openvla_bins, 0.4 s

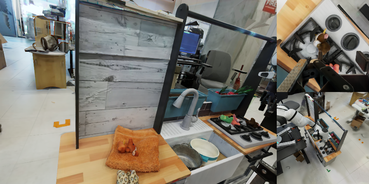R 656 106 703, -12 92 37, -39 30 -87, 67. Camera 497, 16 -92 -37

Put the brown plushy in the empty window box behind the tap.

132 132 138 128 125 128 190
